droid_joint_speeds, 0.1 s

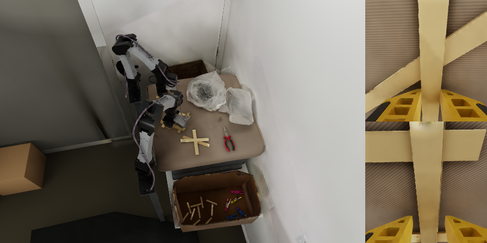R joints 54 113 76 -54 -4 89, 195 -18 20, -7 3 -100, -57 -82 2, 31. L joints -27 83 39 -47 1 -23, 182 217 12, -1 0 -100, -6 -100 0, 17. Camera 107 -809 1262, 11 53 -84, 98 -21 0

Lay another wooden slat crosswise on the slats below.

[-0.10, -0.14, 0.11, -0.15, -0.02, -0.19, 0.66, -0.07, -0.12, 0.29, -0.28, -0.02, 0.05, 0.85]
